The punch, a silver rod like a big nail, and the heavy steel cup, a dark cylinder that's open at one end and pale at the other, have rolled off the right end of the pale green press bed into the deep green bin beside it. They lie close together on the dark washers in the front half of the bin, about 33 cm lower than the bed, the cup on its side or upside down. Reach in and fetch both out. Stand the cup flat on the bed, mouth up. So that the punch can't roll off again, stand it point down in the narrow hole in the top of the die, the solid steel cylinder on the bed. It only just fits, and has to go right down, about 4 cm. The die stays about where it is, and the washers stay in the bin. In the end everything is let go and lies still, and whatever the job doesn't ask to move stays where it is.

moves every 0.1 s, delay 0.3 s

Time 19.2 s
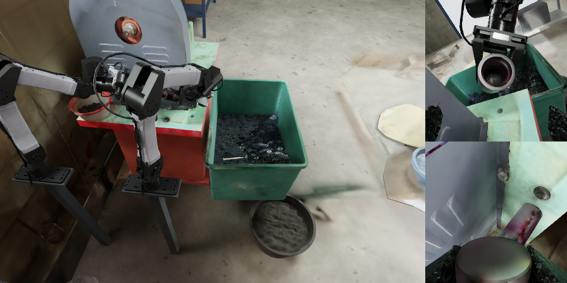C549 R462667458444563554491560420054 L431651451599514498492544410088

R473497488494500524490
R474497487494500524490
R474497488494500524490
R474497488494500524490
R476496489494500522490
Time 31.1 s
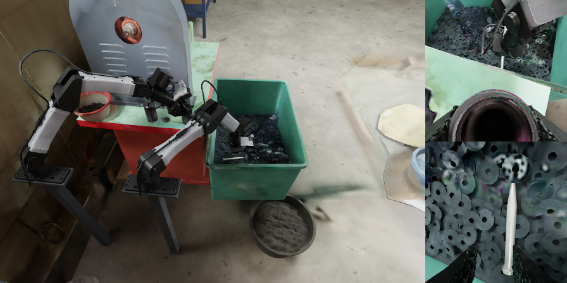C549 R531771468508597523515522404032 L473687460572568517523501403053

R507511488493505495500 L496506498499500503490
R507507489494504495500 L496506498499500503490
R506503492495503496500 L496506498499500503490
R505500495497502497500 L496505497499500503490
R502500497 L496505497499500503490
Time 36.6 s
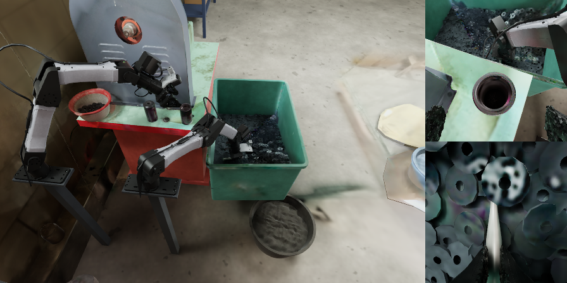C549 R533788468515598514516512402012 L463669457570569517523501403083

R498502498
R498502498
R497502498
R497502499
R496491498 L494491494501500497490
R495479497 L488482488502500493490
R498465494500501503490 L481474486503501489485
R506452495501502504490 L481465488504502485490
R515444502504502503490 L485464494505502484494
R525433506507504503490 L486472498503503485489
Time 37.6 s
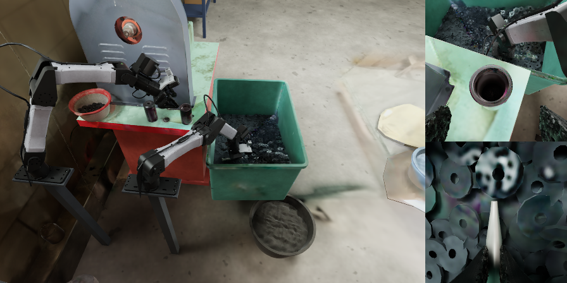C549 R531787466514598513516511402011 L460670455570569517523501403072

R529436515509503501490 L493483499502503490490
R533428520512503501490 L491488499501503490495
R528436524512501499490 L495492498501503493500
R527430521512501501490 L489490497501503492500
R525435520511501501490 L492487498502503492500
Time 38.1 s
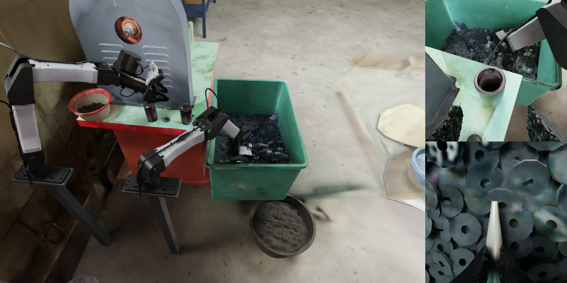C549 R529781457506600506511505401011 L453660453580557518521501402055

R525428515511502503490 L486486498502504491490
R523436516511501501490 L491487498502503492490
R524428515512502502490 L488488498502504491494
R522435518511501500490 L493491497501503493500
R520429515511501502490 L488490497501504492500
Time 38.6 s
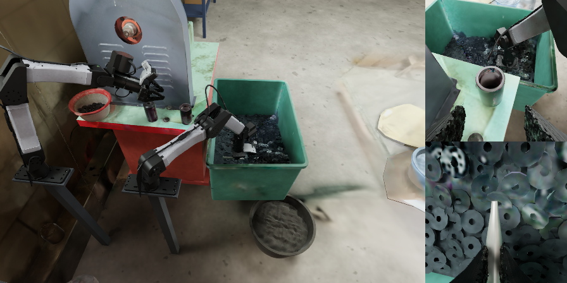C549 R532772456500600508507508401011 L448658453585551516519499402048

R519434515511501501490 L491490498501504493500
R517426512512502503490 L485489498502504491500
R518433514512502501490 L490490497502503493500
R515426512512502502490 L486490496502504492500
R513422510512503504490 L485487496502505490500
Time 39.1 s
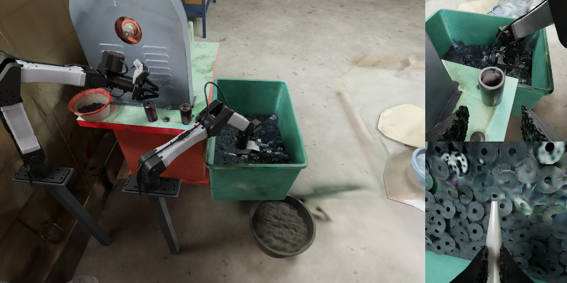C549 R534763454494599510503510401011 L443656453589544514516498401045

R510430510511502503490 L487490497502504492500
R511437511511501501490 L491491497501504494500
R507433510511502502490 L491490495502504493500
R501426507511503505490 L484490494502505491500
R498417505511504506490 L477490495502505490500
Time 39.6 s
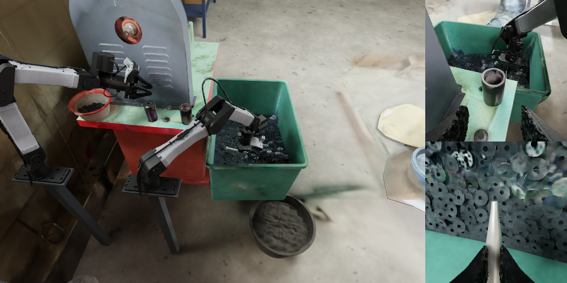C549 R535751452489598514498513401011 L437653454593536512514498401045

R504425508511504503490 L484489496502504491500
R505434510511503501490 L492490495501504493500
R498436508511503503490 L491490493501505492500
R489433503510504506490 L484491494500505491500
R485423501510506507490 L477490495500505490500
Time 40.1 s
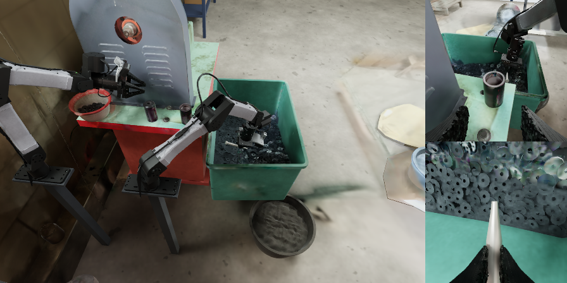C549 R533739450482597516495515401011 L431651454596527510511500401045

R494428506511505504490 L484490495500504492500
R499436509511505502490 L491491494500504494500
R493439507510505503490 L491491493499505493500
R483436503509506506490 L484492495498505492500
R477428500509507507490 L478492496498505491500
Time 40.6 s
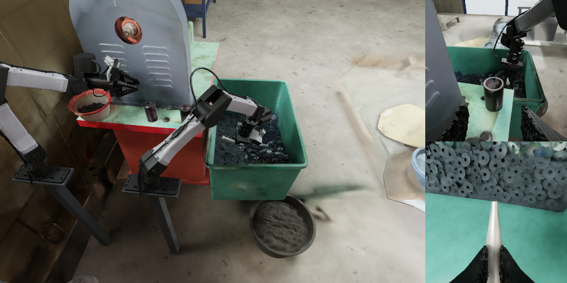C549 R528728447475595518491516402011 L425648454598518507507502400045

R484429503510507505490 L483491495498504493500
R482430504510507505490 L487490493499505493500
R477433502509507506490 L490491493499505494500
R469434498508507509490 L488494495499504495500
R475439500508506507490 L490496496498503496500
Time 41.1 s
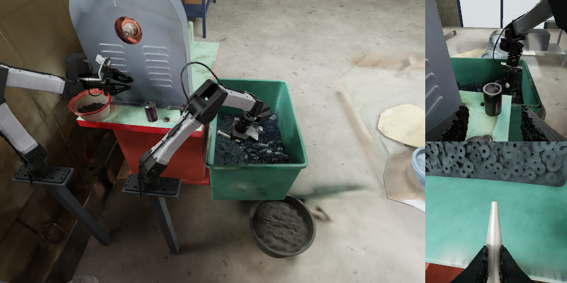C549 R521717445469593520486517402011 L418645454600509504503502400045

R474438502508506507490 L494499496497502498500
R470438501508507507490 L498500495497502499500
R462437499508507509490 L499502496496501500500
R468441501508506507490 L499503497496501500500
R468441503508506507490 L499504498496500500500
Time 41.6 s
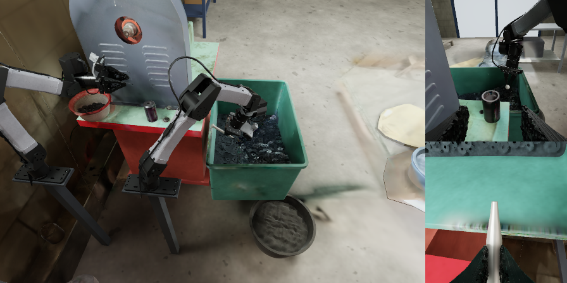C549 R513706442462590522480515403011 L415642453600503500500505400045

R464443503508506508490 L499504498496500500500
R456442501507506510490 L500503499
R462446503507505508490
R462445504508505508490
R459446504508506509490
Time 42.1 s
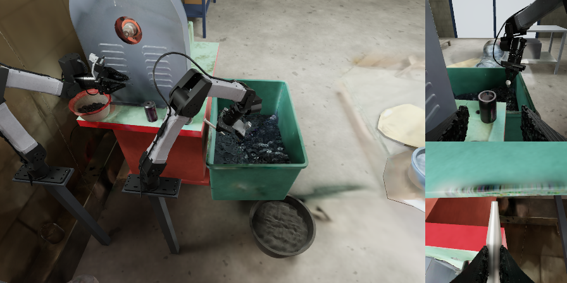C549 R502696439456586524474513404011 L415642452600502499499502400045

R453444502507506510490
R459448503507505509490
R458448505508505509490
R456450505508506510490
R449448504507506512490
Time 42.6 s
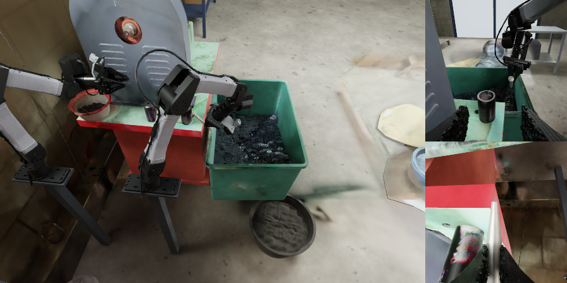C549 R490686437449582525470511405011 L415642452600502499499501400045

R457451505508505510490
R456452506508505511490
R454454507508506512490
R447452508508505513490
R455454508508505511490
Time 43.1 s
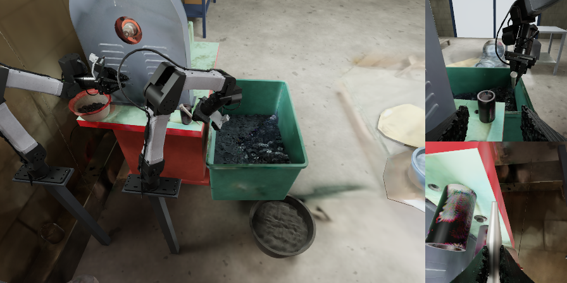C549 R477677438443578527468509406011 L415642452600502499499501400045

R456455510509505512490
R454457511509505513490
R448458513509505514490
R455459512510505512490
R458460515512505512490
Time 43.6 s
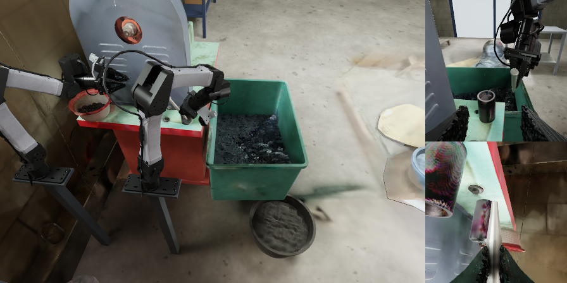C549 R464671440436572529466508406011 L415642452600502499499501400045

R459461519513504513490
R454462522513503514490
R464464519513503511490
R467464518514503511490
R470464518514503511490
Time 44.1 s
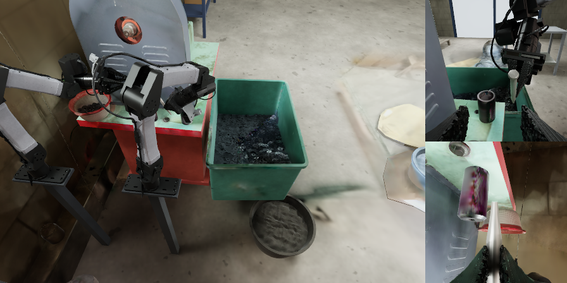C549 R448666443428563529466504406011 L415642452600502499499501400045

R469465518514502511490
R475466514513502510490
R479466513513502510490
R481466512513502509490
R480466511513501509490
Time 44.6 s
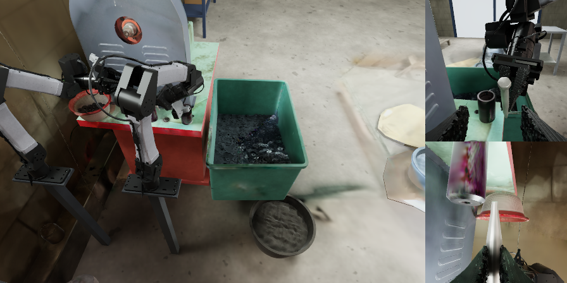C549 R437664448423557529467504406011 L415642452600502499499501400045

R480465510513500509490
R485465507513501508490
R486465507513501508490
R485466506513500508490
R483465506513499508490
